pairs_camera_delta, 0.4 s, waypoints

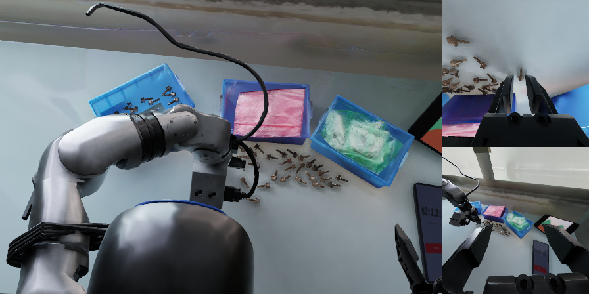R 261 95 679, -27 -80 53, 96 -25 12, 82. L -12 25 902, 1 24 97, -99 -13 4, 19. Camera 880, 0 -30 -95

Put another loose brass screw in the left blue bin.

R: position x=+0 y=+0 z=+0 | L: position x=-2 y=+1 z=+3 rotation rx=-0.1 ry=-0.4 rz=+0.0 grip=-19
